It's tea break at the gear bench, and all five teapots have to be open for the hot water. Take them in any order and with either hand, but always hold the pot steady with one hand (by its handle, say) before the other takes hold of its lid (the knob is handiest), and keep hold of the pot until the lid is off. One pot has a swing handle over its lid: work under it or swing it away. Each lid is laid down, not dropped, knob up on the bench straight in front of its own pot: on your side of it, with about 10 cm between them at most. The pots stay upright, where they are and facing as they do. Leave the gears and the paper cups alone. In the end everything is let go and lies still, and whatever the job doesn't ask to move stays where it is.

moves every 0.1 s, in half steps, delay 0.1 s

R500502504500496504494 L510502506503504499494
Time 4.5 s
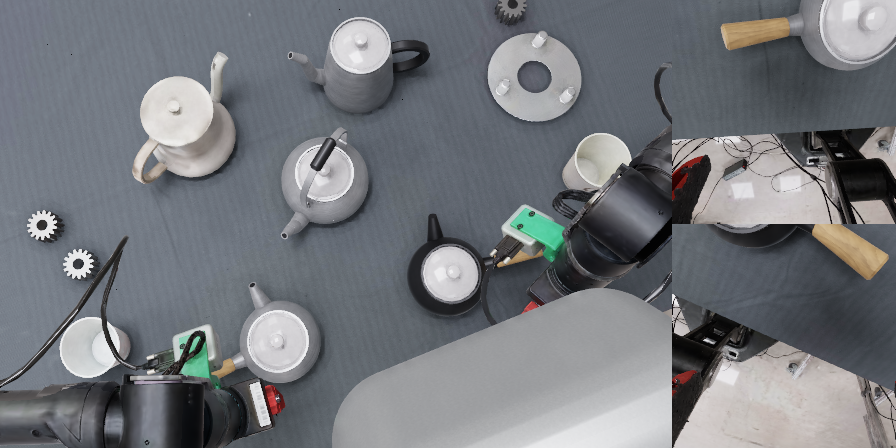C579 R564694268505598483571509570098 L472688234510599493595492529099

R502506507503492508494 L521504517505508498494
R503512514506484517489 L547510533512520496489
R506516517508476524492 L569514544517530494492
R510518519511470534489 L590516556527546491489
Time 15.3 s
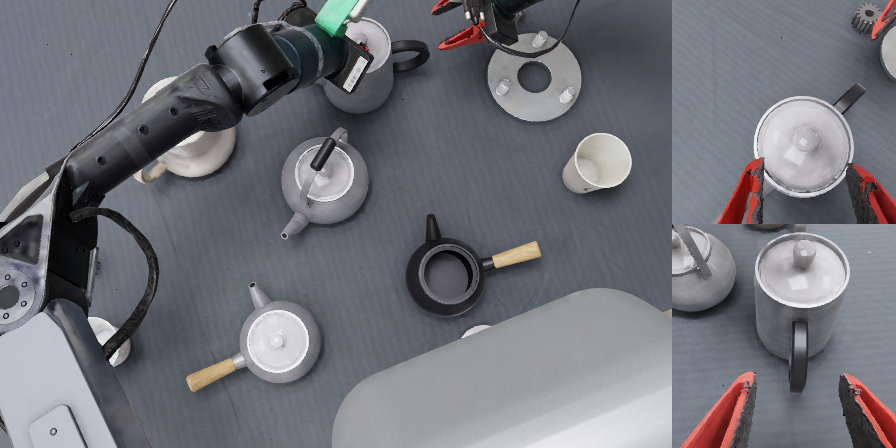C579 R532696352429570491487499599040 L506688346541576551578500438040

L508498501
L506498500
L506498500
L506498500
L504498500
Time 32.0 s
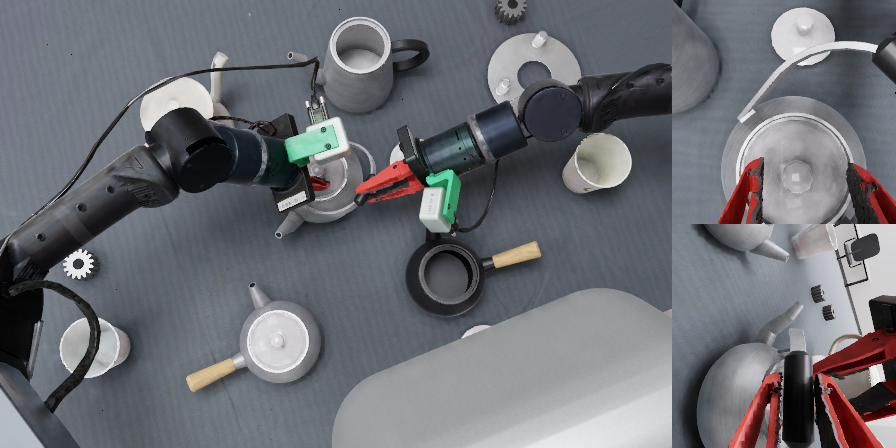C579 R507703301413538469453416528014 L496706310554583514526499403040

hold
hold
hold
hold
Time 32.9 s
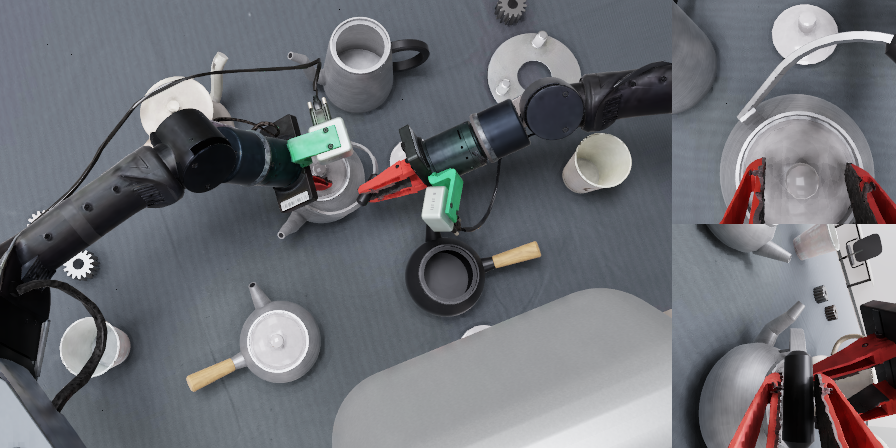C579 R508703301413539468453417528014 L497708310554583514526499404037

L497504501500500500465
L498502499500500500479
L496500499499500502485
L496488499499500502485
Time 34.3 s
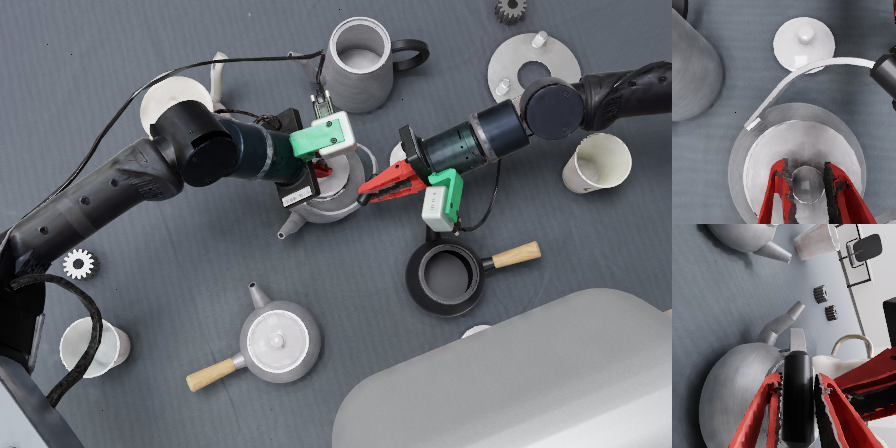C579 R508703301413539468452417528014 L498704311554583514526499403016

hold
hold
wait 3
L491492495
L483482487500498500490
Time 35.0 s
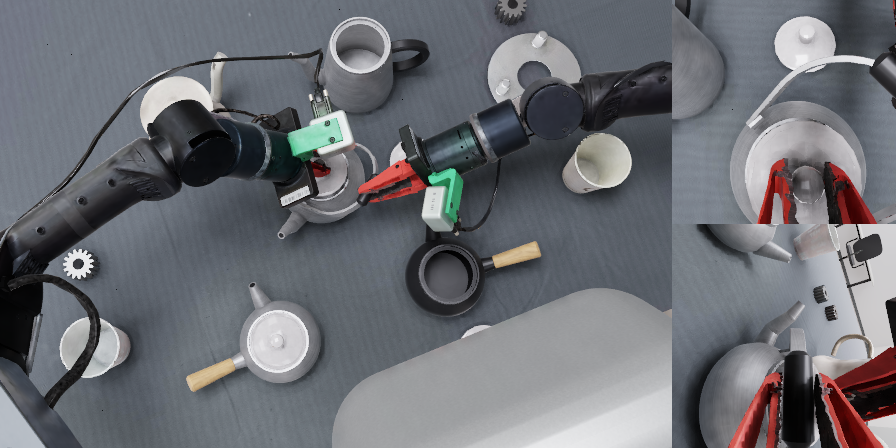C579 R508703301413539468452417528014 L497703310553583514526499403016

L462464464500492500490
L448452446500486500490
L449460431502482501490
L458472426502482501490
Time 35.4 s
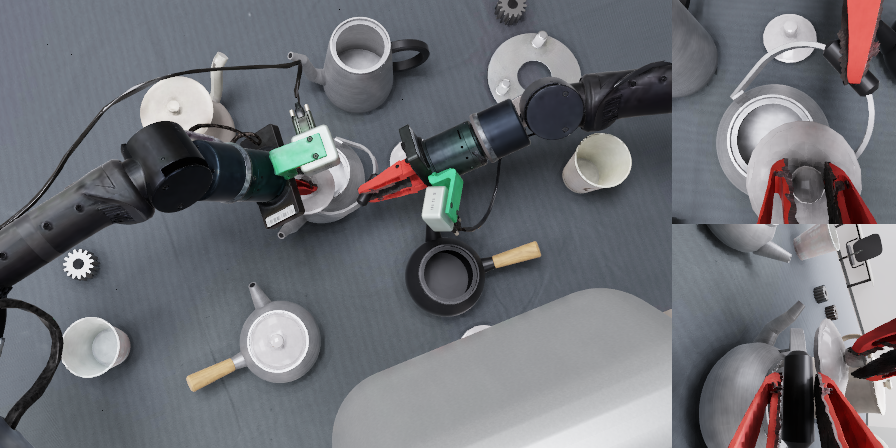C579 R508703301413539468452417528014 L492696302553583516533498406016

L491496422502484501490
L513514426502482501490
L548546431501482498490
L572568435501480498490
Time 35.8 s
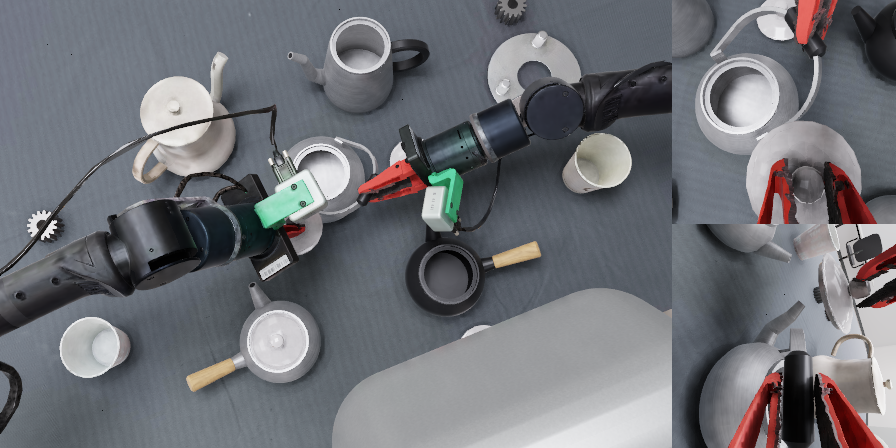C579 R508703301413539468452417528014 L490695289549583526547500412016

L587586452498480499490
L601592466499482497490
L582586482501488498490
L559578486499494497490
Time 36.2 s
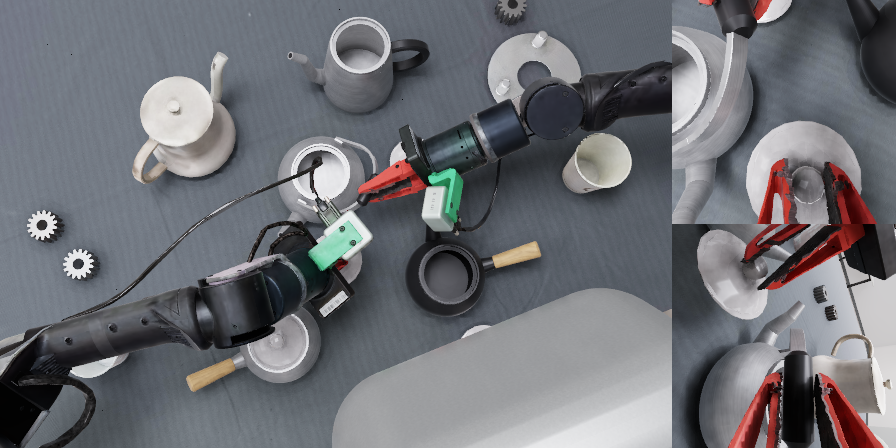C579 R508703301413539468452417528014 L504712281544584533561500420016

L529560496
L513548501500496500490
L506532500
L509520499
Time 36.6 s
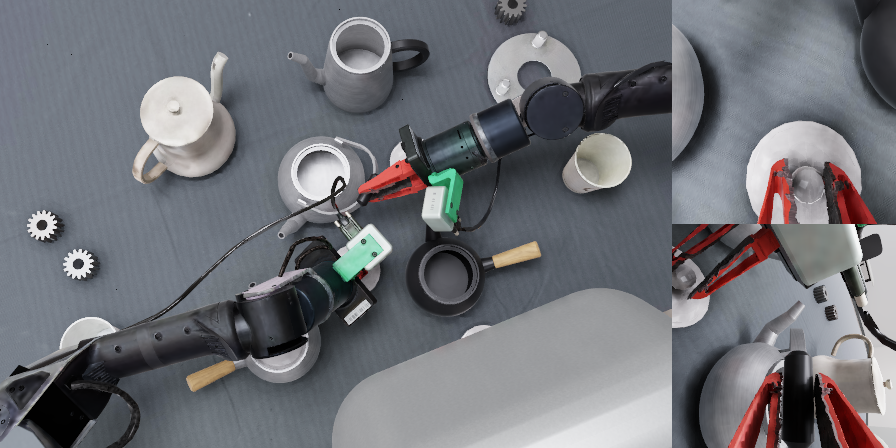C579 R508703301413539468452417528014 L508722281542584534564500423016

R500500500500500500527 L507512498499502497525
R500500500500500500527 L505510498499502497525
R499498497498500499521 L503508497500500500520
R495494490497498501505 L505504498
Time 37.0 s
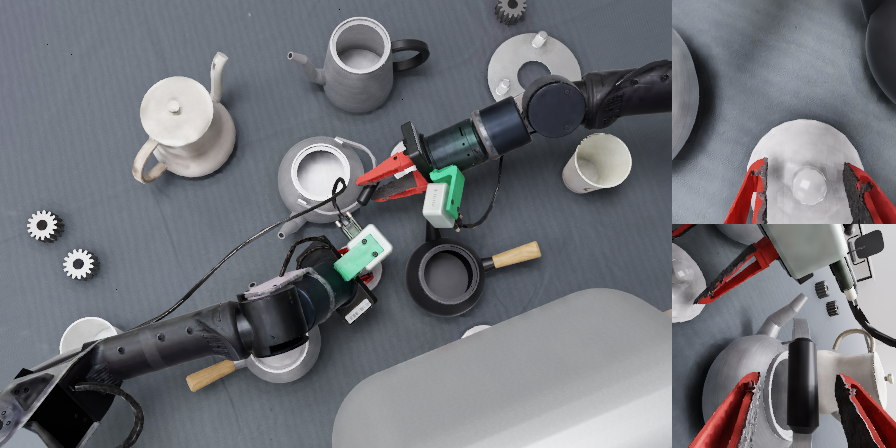C579 R509704302413540470452417528037 L509724281543583535563500423038

R495494492 L505504498
R497494492 L503504499
R498496495 L505502498
R498498495 L504500500
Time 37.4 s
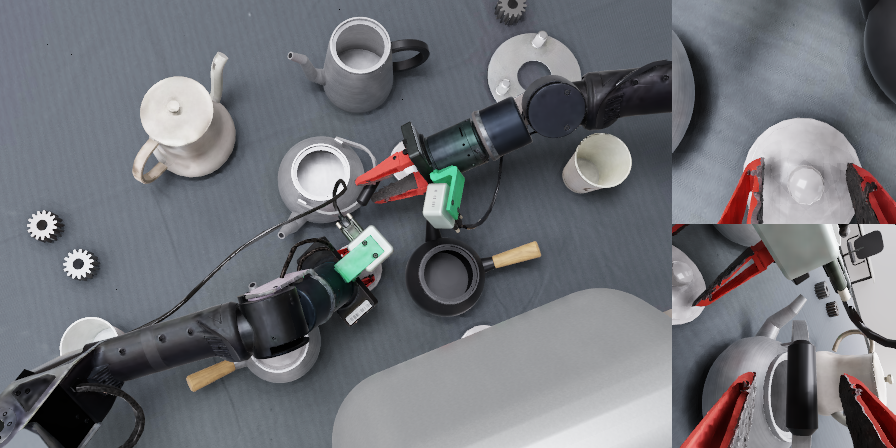C579 R509704302413539469452417528040 L509724281543583535563500423040

hold
hold
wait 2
R513494505 L496494499
R526488510 L495488496
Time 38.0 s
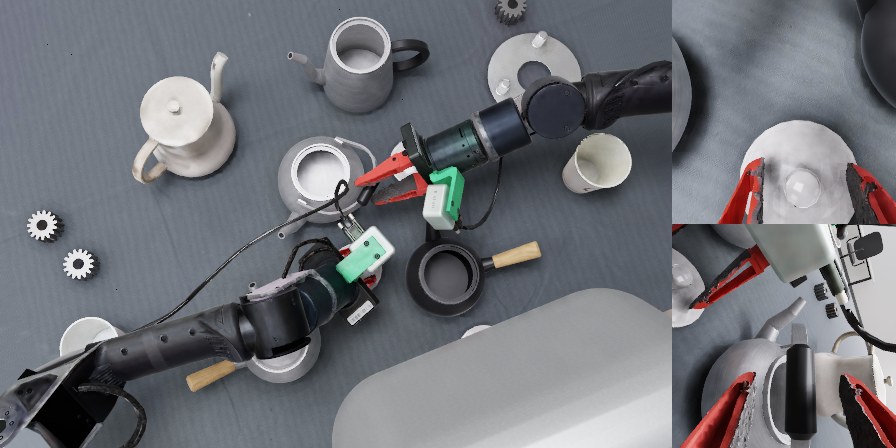C579 R508703301413539469452417528040 L509724281543583535563500422040

R548480525498504499500 L487472495
R563474541497508497500 L482458495
R555466562492516493500 L462442505503498499500
R540460575486522491500 L451434509503496499500
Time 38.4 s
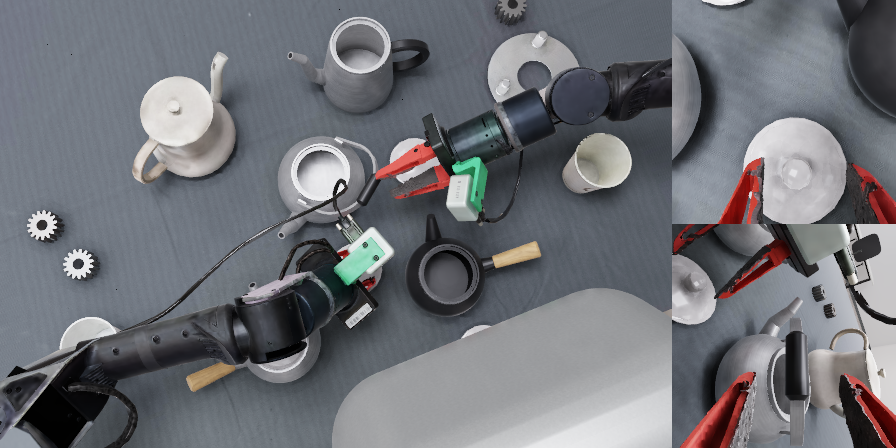C579 R516700304413539468452418532040 L508719279544583535563499422040

R503452581482528491500 L432432521503492497500
R477448581478530490500 L425436527505492498500
R455450566482530491500 L415446532505490498500
R440454550484526492500 L412450533506490496500
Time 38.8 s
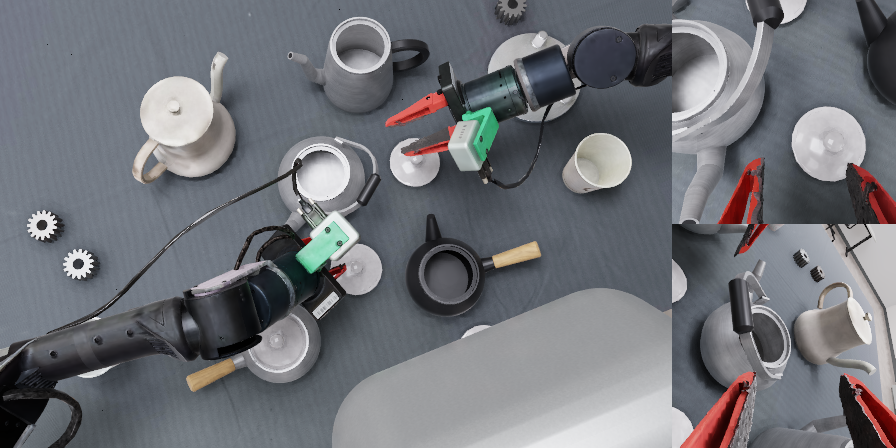C579 R516692318412542479454430555040 L497706283544581538565499424040

R438464534483522494500 L407460537506490496500
R437468525483522494500 L401466541506488496500
R438474523485522494500 L401472541506486496500
R437474519487520495500 L401476541506486496500
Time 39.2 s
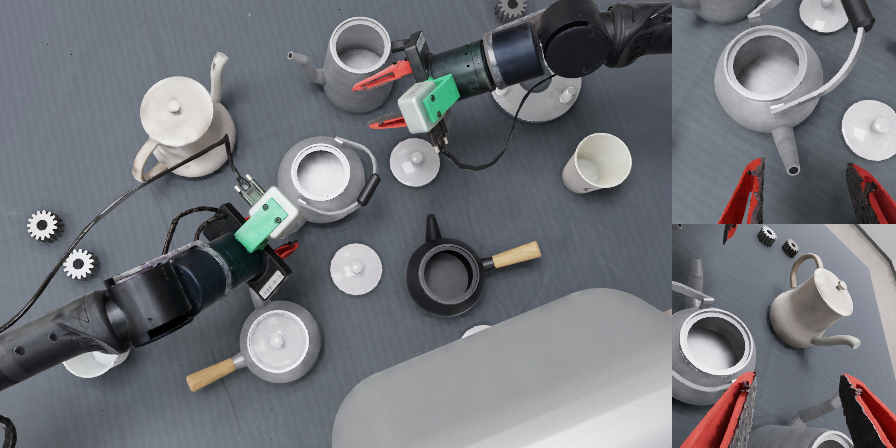C579 R507687324412545488461442571040 L484700288546578542568500427040

R435476514483522494500 L401482541505488493500
R433480513482522491500 L400484543505488493500
R425482512480524490500 L400486543506486496500
R417484511478528490500 L403488542506486496500
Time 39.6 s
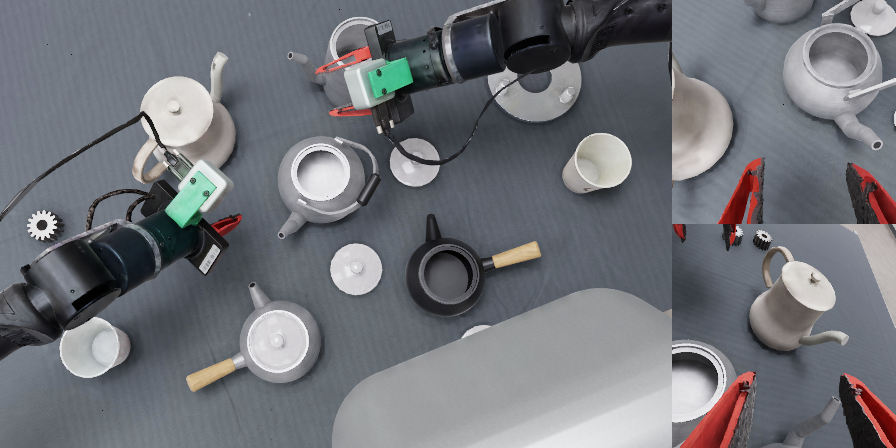C579 R495684328413550498474459587040 L465696297546575548573499431040

R395488505473532487500 L405490541504488495500
R378490500467536485500 L405490541504490495500
R364498491469536486500 L417490537504490495500
R359504482470532489500 L426490532503490497500
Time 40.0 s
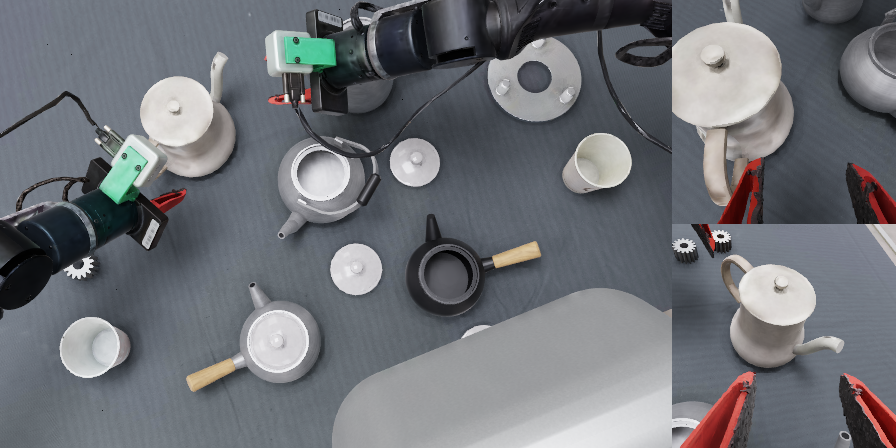C579 R477684332420560508497483598040 L448695305546572552576499435040

R376512476478522491500 L444490523503494497500
R397516473483516494500 L453488521503496497500
R429514477489510496500 L466490515
R453510484494504498500 L476492512
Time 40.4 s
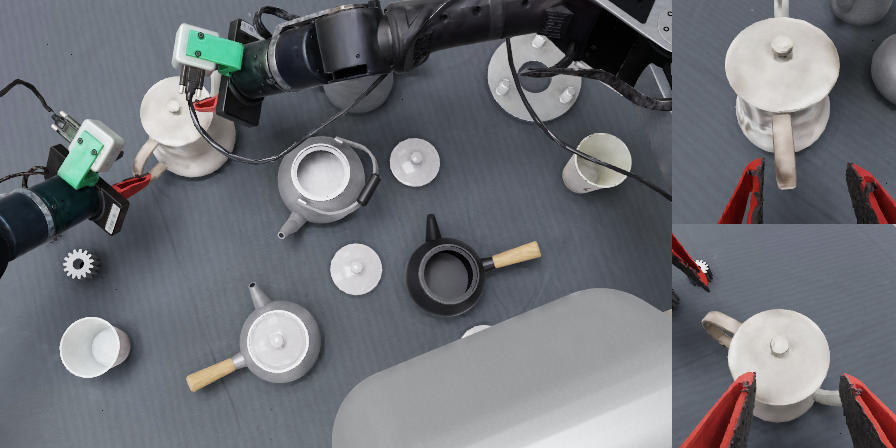C579 R457686330426566512514497599040 L439694309546570554577499437040

R478506491 L489494506
R493504497 L494494504
R501504503 L497494501
R501504503 L497494501
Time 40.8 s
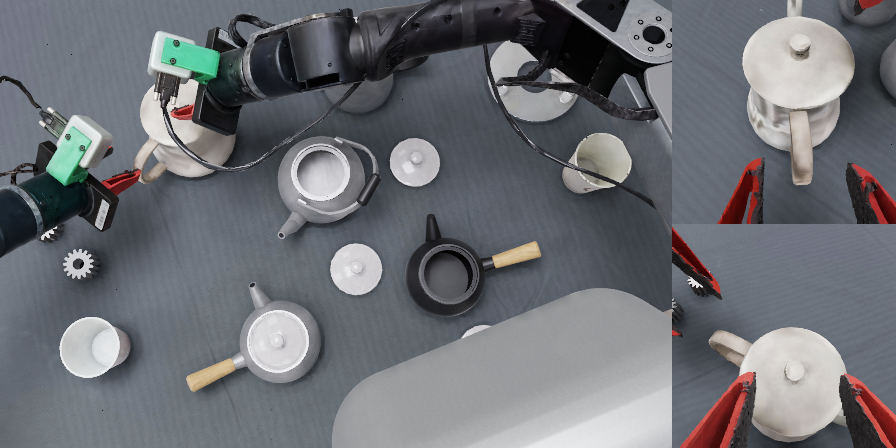C579 R453687328426566512515498599040 L437693310545570555578499438040

R501504503 L497496501
L497496503
L499496502
hold
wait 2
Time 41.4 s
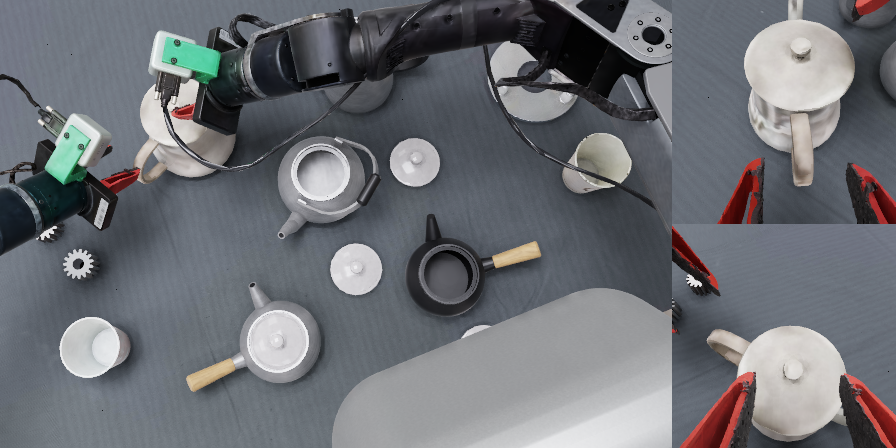C579 R453687328426566512515499599040 L436693310545570555578499438040

hold
R498504499499500497500 L504514506
R497510501 L506526511500498500500
R494516500500500494500 L515542516
R492524499499500491500 L522556515
R489522496499500491500 L519546512
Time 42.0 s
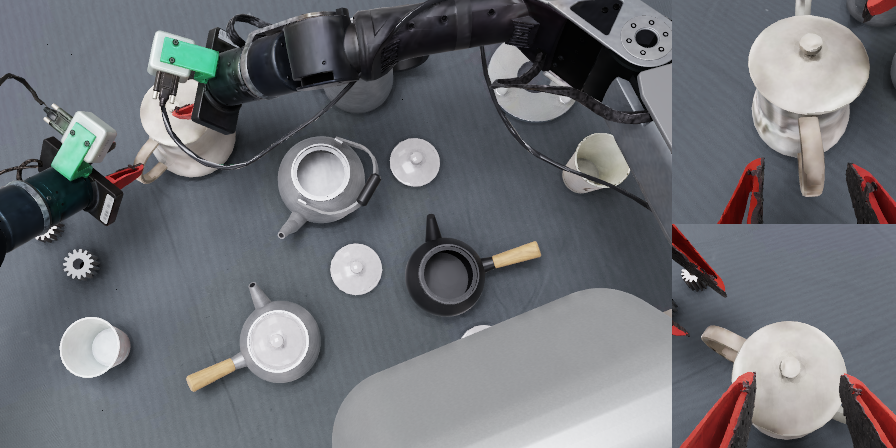C579 R453690329428569512516499599040 L437697312544570556579500439040

R489520496498500493500 L514530508
R489518496 L507516505500498500494
R488518498 L504510501500498500494
R491516496 L504506500500500500462
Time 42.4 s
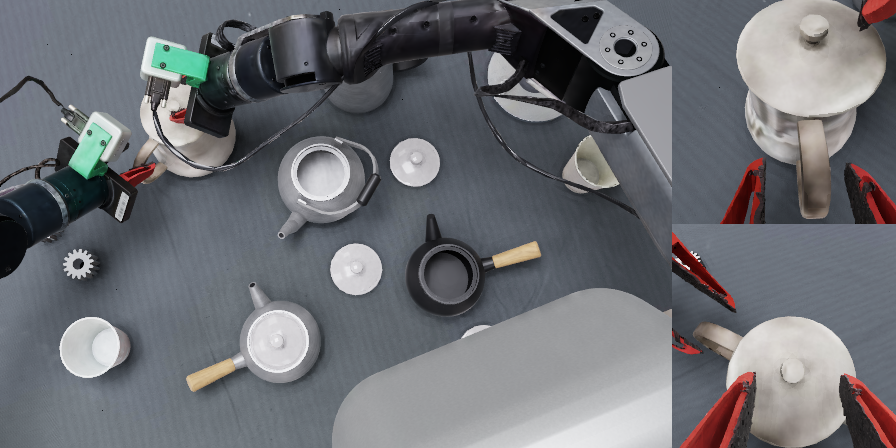C579 R451693329431572512516499599040 L439702314544570557579499439036

R493510497 L503504499500500500466
R494504498 L503504499500500500479
L502504501500502500487
L502504501500502500486
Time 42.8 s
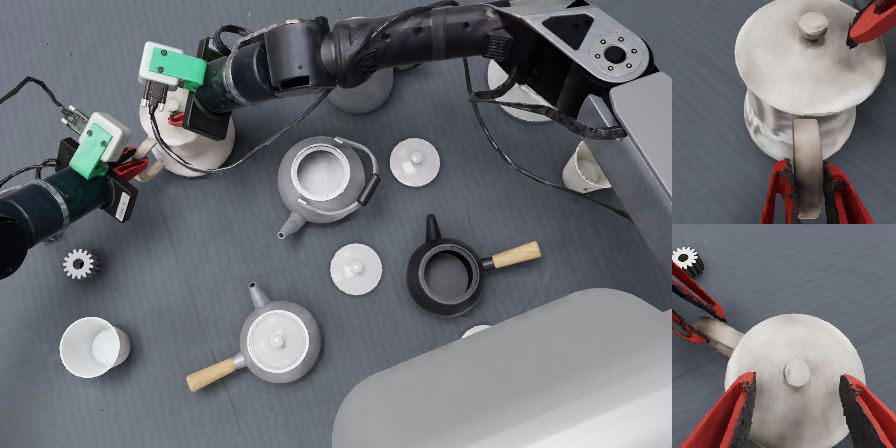C579 R450695329432572512516499599040 L439702314544570557579500439015

L504504500500500500486
L504504500
L503504499
L501504496
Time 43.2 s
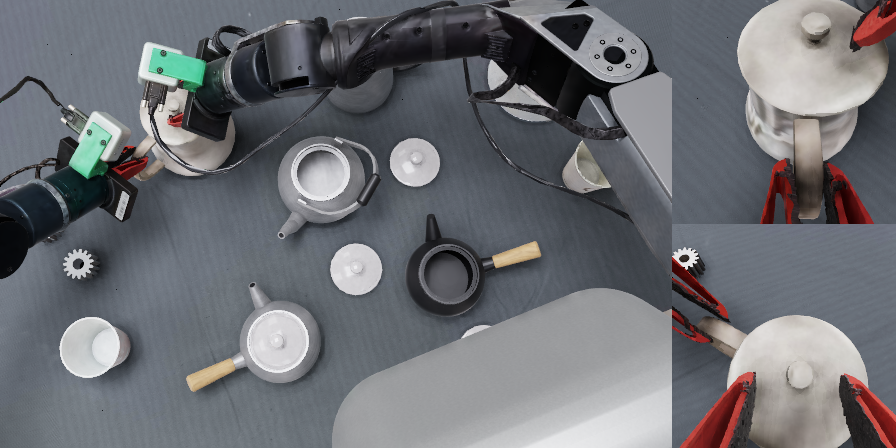C579 R450695329432572512516499599040 L438702314543570557580500440015

L503504497
hold
L501504498
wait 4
R497506503500500500496
R492514505
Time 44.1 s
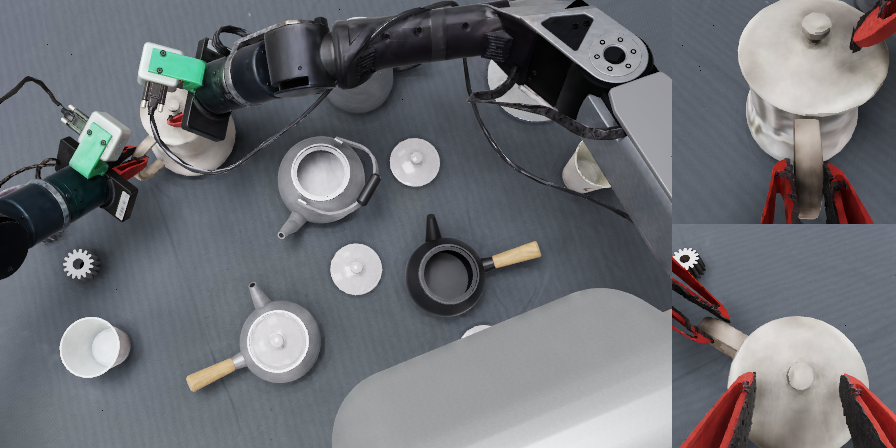C579 R450695329431572512516499599040 L438702314544569557580500440015

R490516503500500500495
R493512497
R495506496498498499464
R499504497498500499466
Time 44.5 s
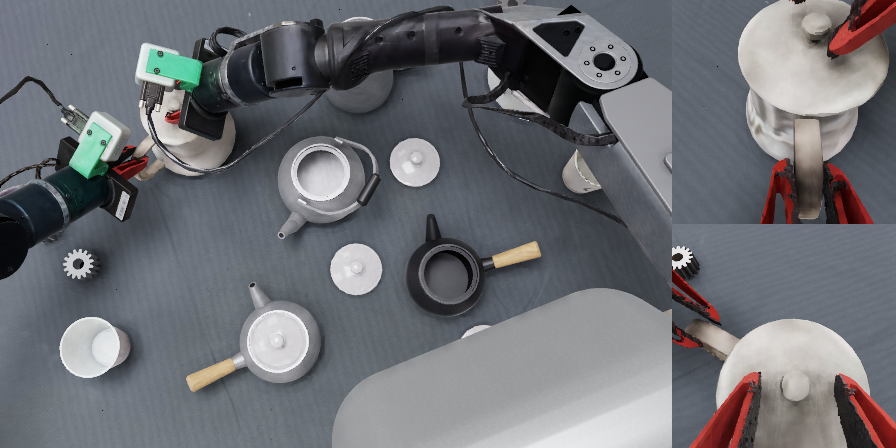C579 R448698330431572512515498599028 L438702314544569557580500440015

R500500500499500502479
R501500498500500500486
R502490501500500500486
R502478501500500500486
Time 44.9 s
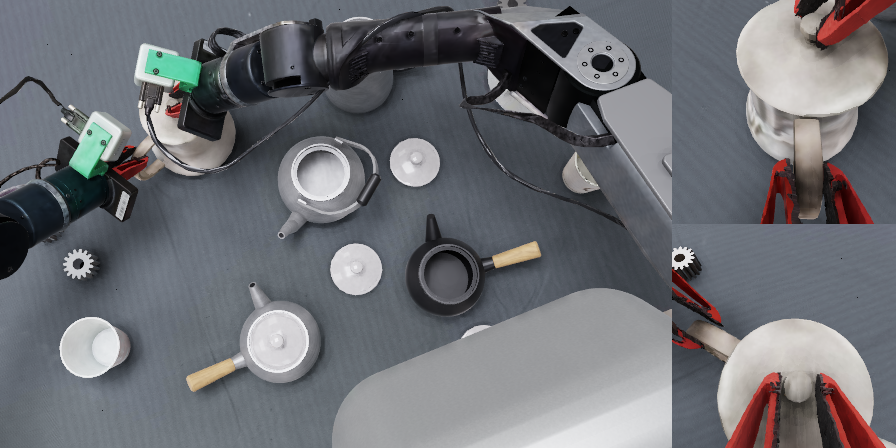C579 R448698330431572511515499599015 L438702314544569557580500440015

R502470501
R500460506
R503468510
R503482510
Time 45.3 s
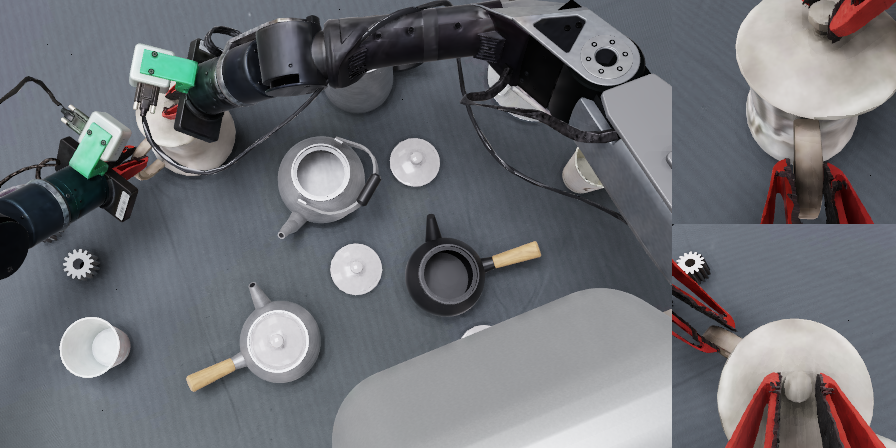C579 R448694328431572510514500599015 L438702314544569557580500440014

R503490508
R503494508
R503494508
R503494508
R502494505
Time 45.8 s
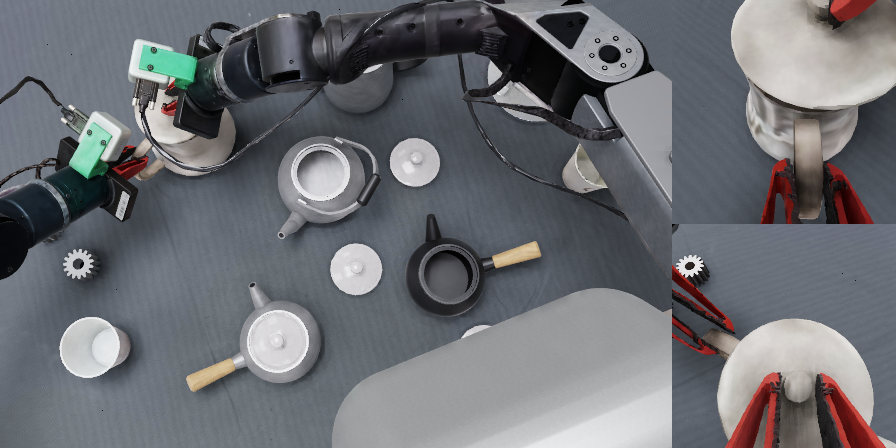C579 R448693329431572511515499599015 L438702314544569557580500440014

R501496503
hold
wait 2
R502498484
R505498470500498500490
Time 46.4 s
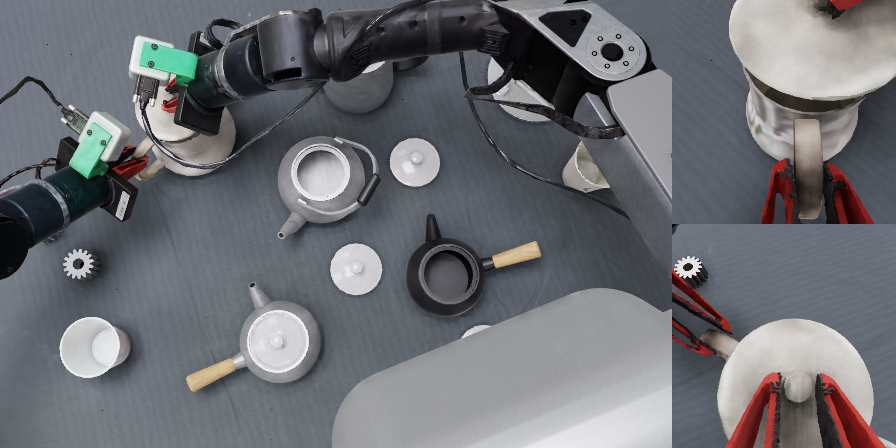C579 R448692329431572511515499599015 L438702314544569557580500440014

R511492433500490500490
R519488407500486500490
R518496402502484501490
R518506415502484501490
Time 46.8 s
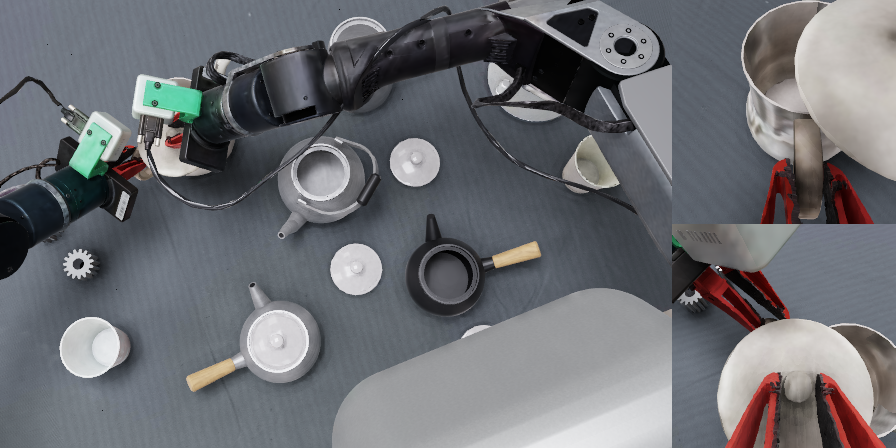C579 R450690315431572507509500600015 L438702314544569557580500440014

R516546436500482500490
R513580443498480499490
R510620457496480499490
R509642465496480499490
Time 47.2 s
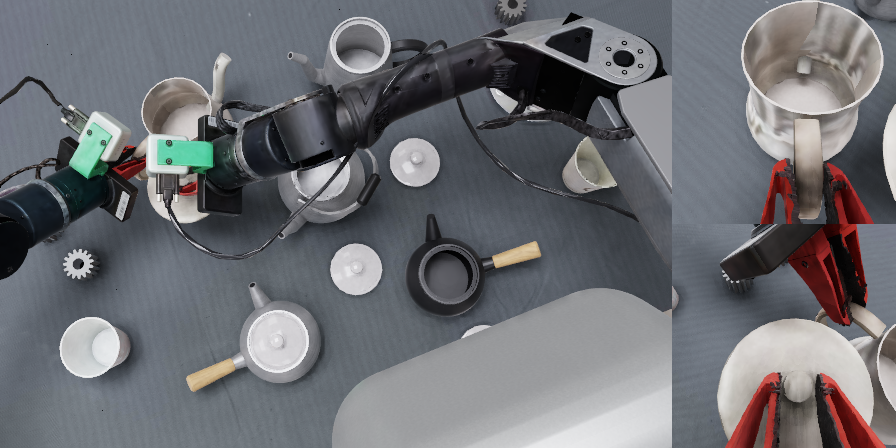C579 R452698303430571499495497600015 L438702314544569557580500440014

R507636475494486498490
R503616471493488497490
R497582475494492498490
R495560481
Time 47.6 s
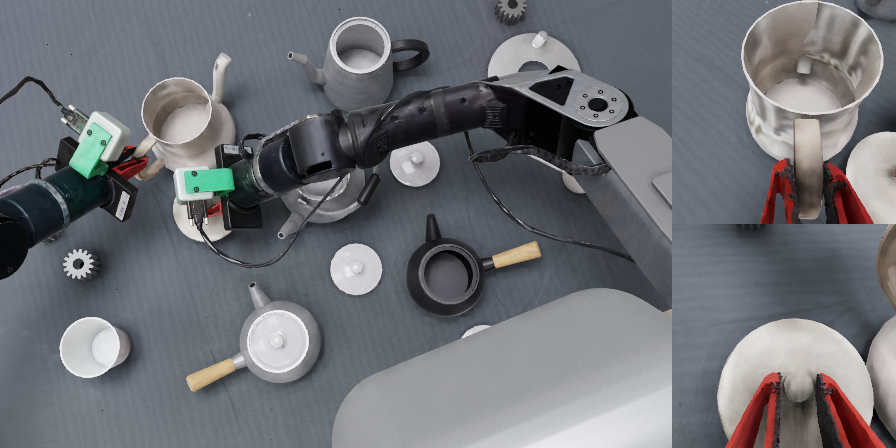C579 R455721301432572491485498599015 L438702314544569557580500440014

R494538483
R494526483
R494514487499498502526 L500500500500500500527
R495508490499498502526 L501500498500500500527
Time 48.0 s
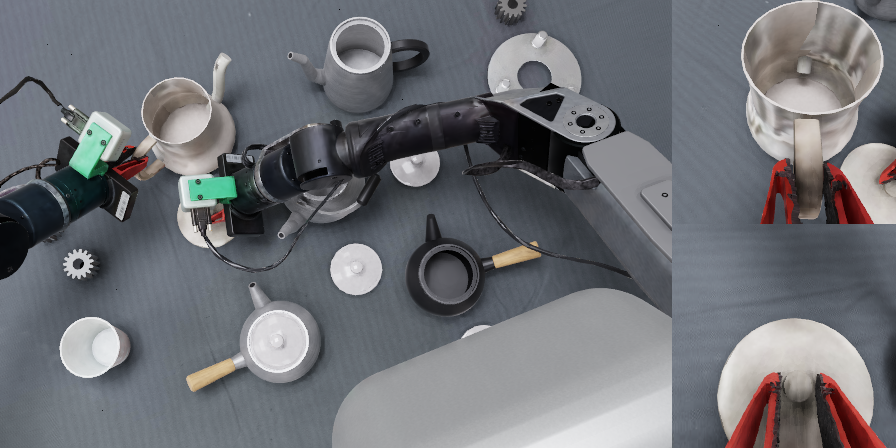C579 R454727300431572490485499599017 L439703314544570557580500440017

R498508489498500499520 L499494504502500501521
R499508491 L489470517506498500500
R497506490 L489470517506498500500
R499506491 L495484509
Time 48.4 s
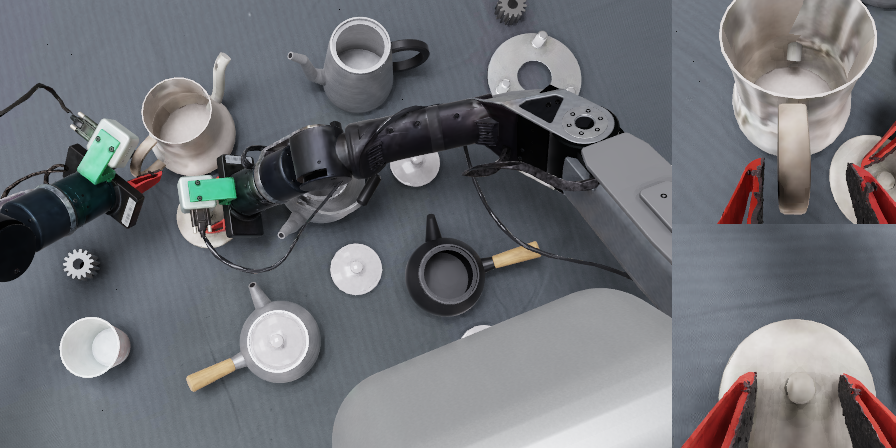C579 R454727300431572490485499599039 L440705313544571555579498439040

R498506493 L495494502
R499504497 L495496502
L497496501
hold
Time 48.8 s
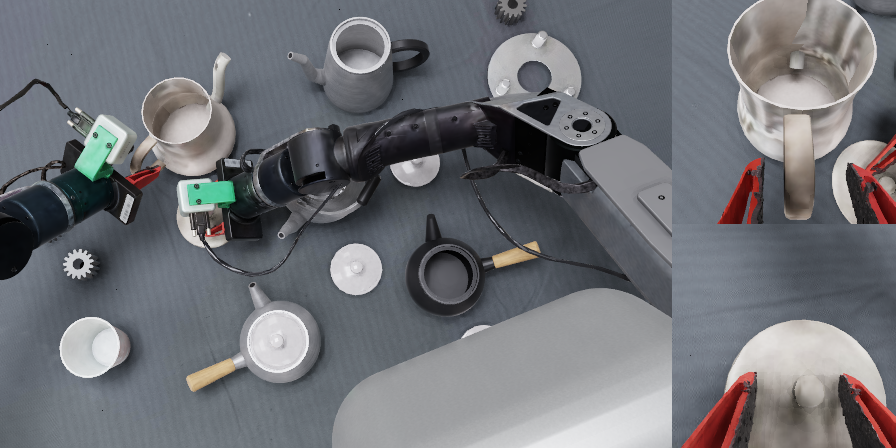C579 R454728299431572489484500599039 L440704313544570556579499439040

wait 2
R500488500 L491488490
R500478500 L486478482
R507456494 L479468466
R510438491502498501500 L478466451499502502500
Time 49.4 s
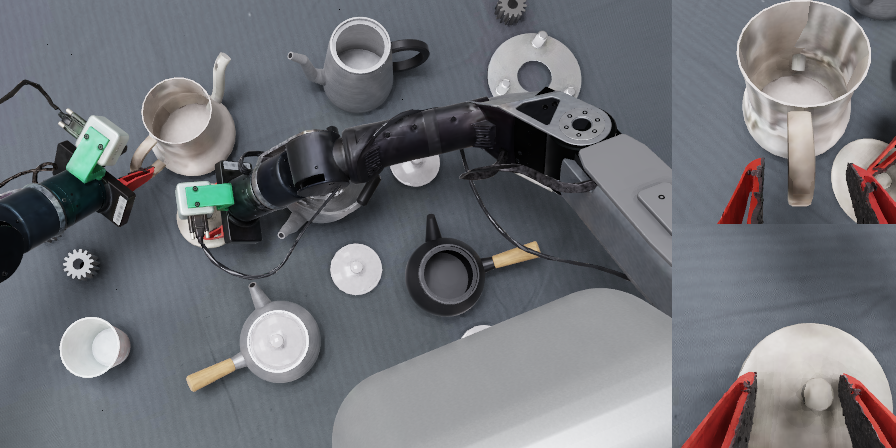C579 R454726297432572489484501599039 L438700312544570556579499439040

R529430475504496501500 L494480421497510503500
R546430458504496500500 L508494396496516505500
R560434437503494499500 L528512371493524506500
R568438430503492497500 L537526358493528508500
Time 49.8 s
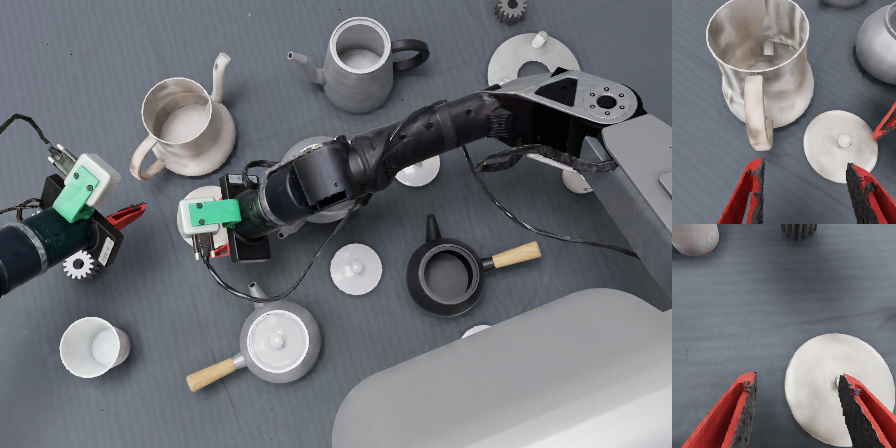C579 R459714288433573487482501598039 L439696297548571552573501432040

R572446423503492497500 L545534354491532507500
R574450419503492497500 L547534355491534507500
R572462418503492499500 L546532359491532507500
R568470419503492499500 L547532362491530507500
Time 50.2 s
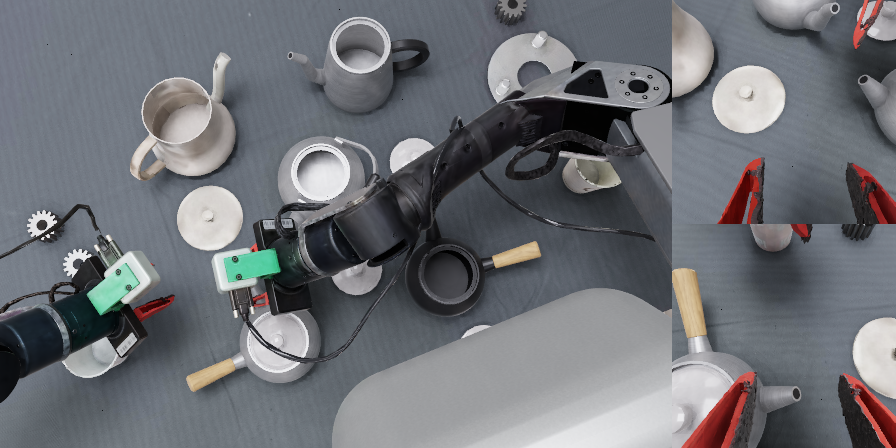C579 R472704271435575485477500597039 L449701270554575537555501417040

R556488433 L538528384493522506500
R546502441 L533524403494516504500
R532510461 L521516433497510503500
R523512473498498499500 L513512454497506501500
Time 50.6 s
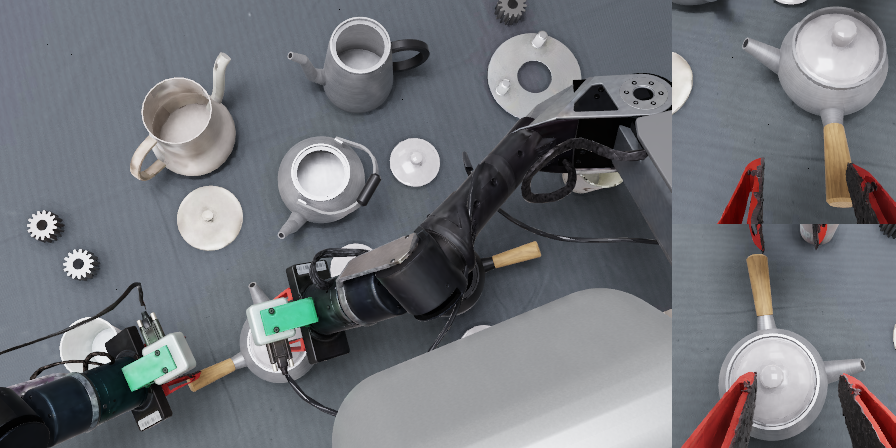C579 R481701259436575484474498597039 L456705249556578526543500410040

R512508492 L507506477
R507504498 L502504488
R505502504 L501502496
R505502504 L501502496
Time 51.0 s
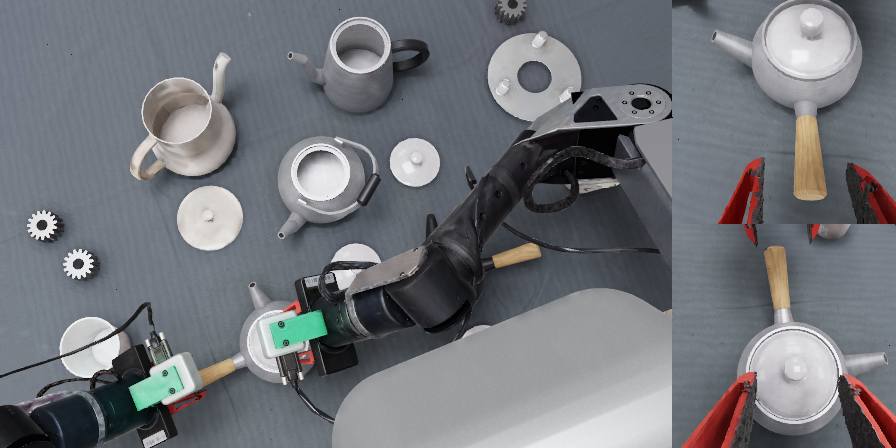C579 R483702256436575483474499597039 L457706245556579525541499409040

R504500501 L501502496
R504500501 L501502496
hold
hold
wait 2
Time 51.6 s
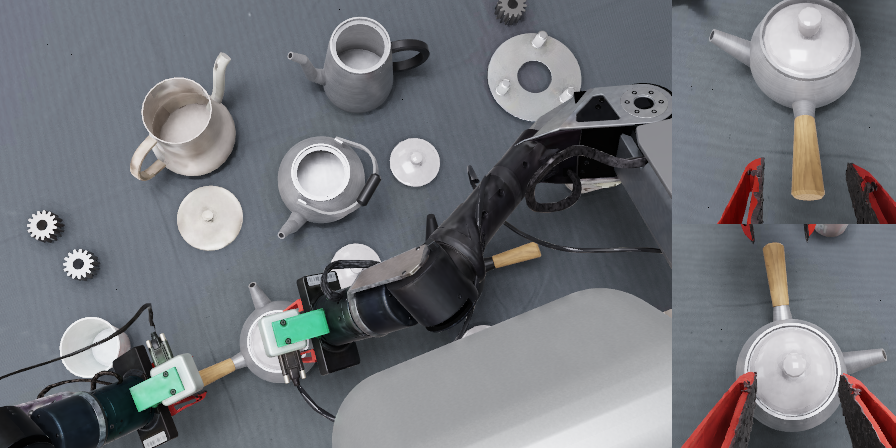C579 R484702257436575484474499597039 L457707245556579525541499409040

hold
R498504499 L504516500
R498506499 L508530501499498502500
R496514499 L516546502
R494520500 L522554504501498498500
R493524497 L518544503
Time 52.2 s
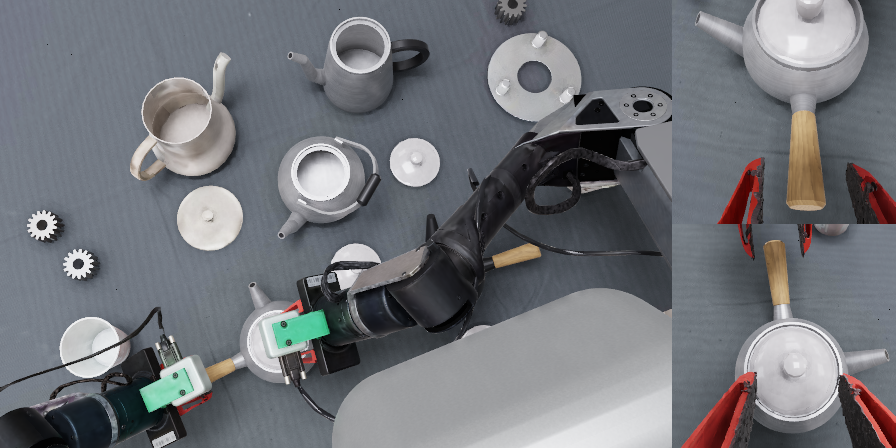C579 R483704257436575484474498596039 L459713245555580525542500409040

R491522495 L512528502
R491518495 L506512507500500500495
R490514494 L505506504500500500495
R492508493 L503502503501500498462
